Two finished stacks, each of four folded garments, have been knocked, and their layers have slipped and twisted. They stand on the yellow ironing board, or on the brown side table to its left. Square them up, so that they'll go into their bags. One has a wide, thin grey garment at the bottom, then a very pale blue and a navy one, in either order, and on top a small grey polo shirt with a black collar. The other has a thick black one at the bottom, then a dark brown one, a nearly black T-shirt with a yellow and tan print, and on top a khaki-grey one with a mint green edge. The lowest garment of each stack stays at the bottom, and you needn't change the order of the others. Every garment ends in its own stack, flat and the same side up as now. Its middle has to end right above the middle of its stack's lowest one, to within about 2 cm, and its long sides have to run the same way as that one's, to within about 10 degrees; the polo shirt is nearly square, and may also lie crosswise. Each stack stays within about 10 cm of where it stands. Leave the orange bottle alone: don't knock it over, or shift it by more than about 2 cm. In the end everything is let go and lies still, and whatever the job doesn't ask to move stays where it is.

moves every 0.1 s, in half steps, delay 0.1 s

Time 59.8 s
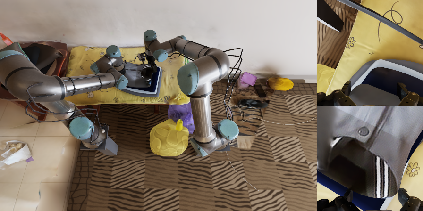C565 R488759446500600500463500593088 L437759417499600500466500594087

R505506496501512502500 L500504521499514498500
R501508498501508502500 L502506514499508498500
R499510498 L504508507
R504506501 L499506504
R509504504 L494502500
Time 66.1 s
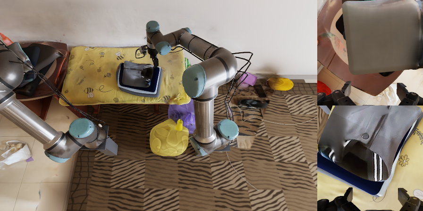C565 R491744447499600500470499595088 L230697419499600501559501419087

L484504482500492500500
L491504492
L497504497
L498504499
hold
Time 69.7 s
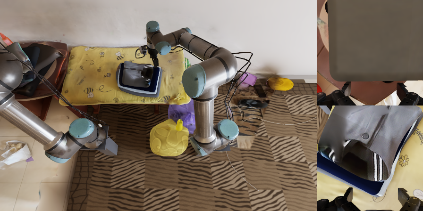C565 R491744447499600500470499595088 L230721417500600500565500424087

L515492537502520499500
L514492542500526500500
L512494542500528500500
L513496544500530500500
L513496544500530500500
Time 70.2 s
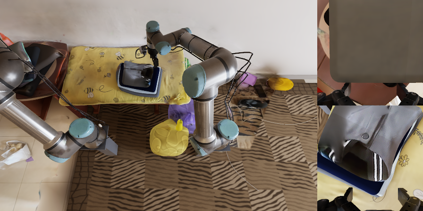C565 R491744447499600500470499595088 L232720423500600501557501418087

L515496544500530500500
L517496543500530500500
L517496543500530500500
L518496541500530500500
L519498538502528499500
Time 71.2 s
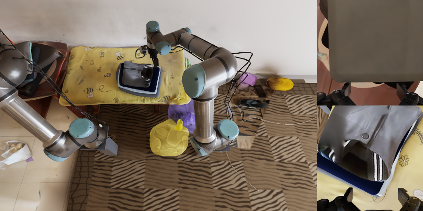C565 R491744447499600500470499595088 L237720434500600501532501405087

L512498519500514500500
L511498518500514500500
L511498518500514500500
L511498518500514500500
L510498514500510500500
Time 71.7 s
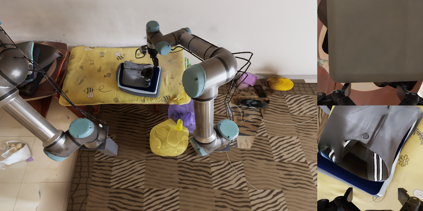C565 R491744447499600500470499595088 L238720436500600501525501403087

L510498514500510500500
L510498512500510500500
L510498512500510500500
L510498512500508500500
L509498510500508500500
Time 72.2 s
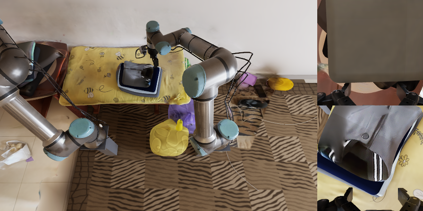C565 R491744447499600500470499595088 L239720438500600501520501402087

L507498510500508500500
L507498508500508500500
L507498508500506500500
L506498507
L506498507500506500500
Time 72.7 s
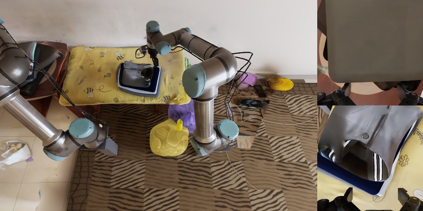C565 R491744447499600500470499595088 L240720439500600501516501401087

L506498507
L507498508500506500500
L507498508500506500500
L507498508500506500500
L506498507
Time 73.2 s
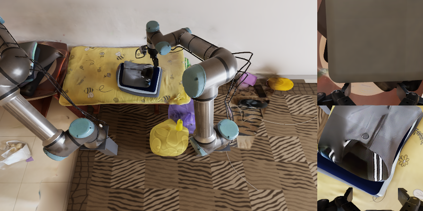C565 R491744447499600500470499595088 L241720440500600501514501401087

L506498507500506500500
L506498507
L506498505
L503498503
L503498503
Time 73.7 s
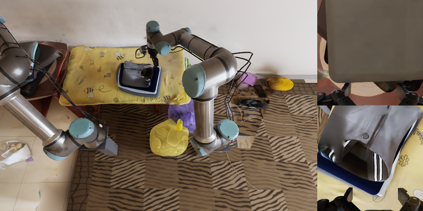C565 R491744447499600500470499595088 L242720441500600501512501401087

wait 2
L498494501502502499500
L494488500
L489472499
L485458498
L485418498
L487384498
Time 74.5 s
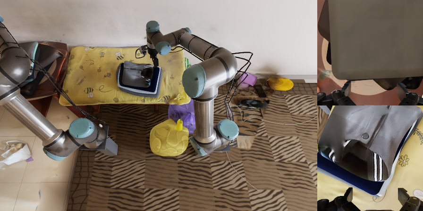C565 R491744447499600500470499595088 L241717441500600502510502401087

L491398496
L493424496
L497454497
L497478497
L498490499
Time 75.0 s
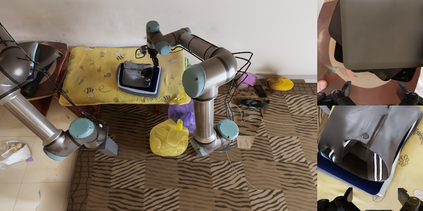C565 R491744447499600500470499595088 L240704441500600502510502401087

L498496499
hold
hold
hold
L501500498
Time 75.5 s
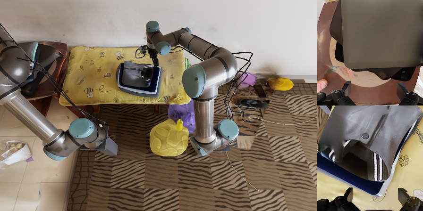C565 R491744447499600500470499595088 L239703441500600502511502401087

L504498491501492502500
L505494482502482501500
L509488468504470501500
L513482452506456500500
L519478438508444498500
L526478426508432498500
L533478413509422495500
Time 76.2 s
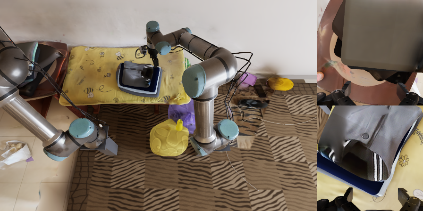C565 R491744447499600500470499595088 L241702436500600504527504404087

L540480403511414495500
L548482394511408495500
L556488386512402492500
L563494381512400492500
L570500377512398490500
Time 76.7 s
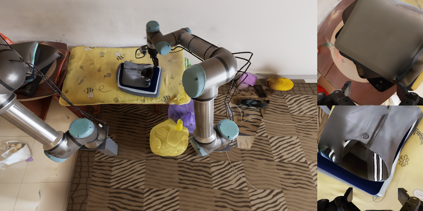C565 R491744447499600500470499595088 L247699421500600509566507425087

L574506376514400490500
L579512377513402488500
L582518380513406488500
L581522387511410488500
L578524396511418488500
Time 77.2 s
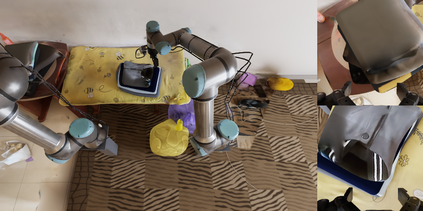C565 R491744447499600500470499595088 L257700403499599515595506469087

L573526408509426489500
L564524421508438491500
L554522436506450492500
L540516453505464494500
L526512469503476497500
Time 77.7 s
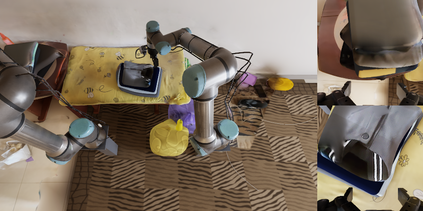C565 R491744447499600500470499595088 L267704390498598519600501505087

L516506483503486497500
L510504491502492499500
L505502496
L503500497
hold
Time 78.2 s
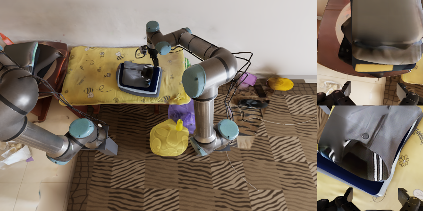C565 R491744447499600500470499595088 L270705387498598520599500513087

hold
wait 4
L503510503511498501500
L506520505524494503500
L510528505535492504500
L512534507543490506500
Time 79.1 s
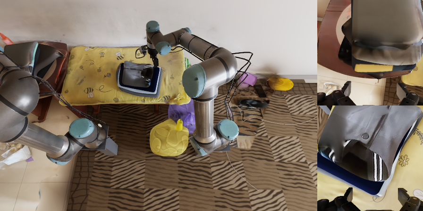C565 R491744447499600500470499595088 L270706387497597524599500514087

L512540505535490504500
L509544504524494503500
L506546500515496502500
L504546501507498502500
L502548499
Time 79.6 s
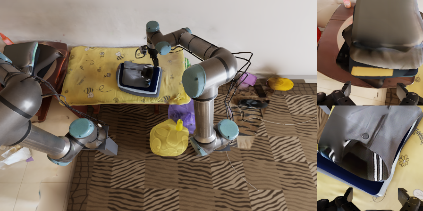C565 R491744447499600500470499595088 L272711388493592539598500518087

L500550500
L500552500
L500552500
L500552500
L500552500
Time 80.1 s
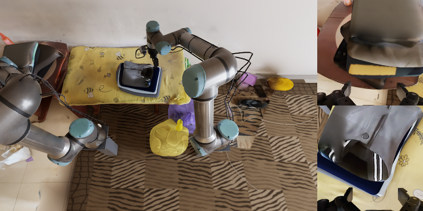C565 R491744447499600500470499595088 L272718388492591540598500518087

L500552500
L500552500
L501550502
L501546502
L499538504
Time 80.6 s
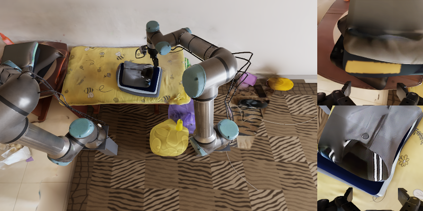C565 R491744447499600500470499595088 L272726388492591540598500518087

L500530508
L498520515
L498512521
L497506526
L496502528
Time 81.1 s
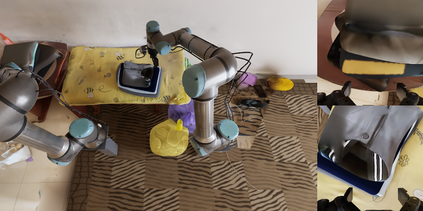C565 R491744447499600500470499595088 L271730390493592540598500518087

L488498531500506500500
L482496532500510500500
L479496533500516500500
L477494534500520500500
L477496536500522500500
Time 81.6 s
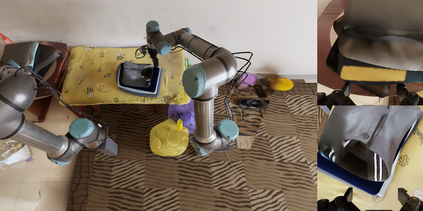C565 R491744447499600500470499595088 L269729394494592540599500514087

L477496536500522500500
L477498536502522499500
L477498536502522499500
L477500536502522499500
L477500536500522500500
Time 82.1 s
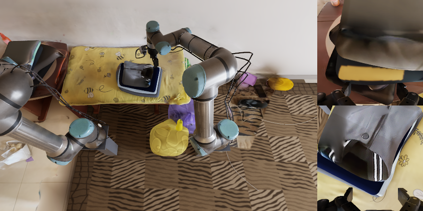C565 R491744447499600500470499595088 L266729398498591540600500504087

L478500538500522500500
L480500537500522500500
L480500539500522500500
L483500541500522500500
L483500541500522500500
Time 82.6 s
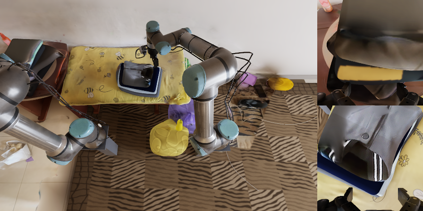C565 R491744447499600500470499595088 L263729404502591540600501492087

L485500540500522500500
L485500540500524500500
L487500541500524500500
L487500541500524500500
L487500541500522500500
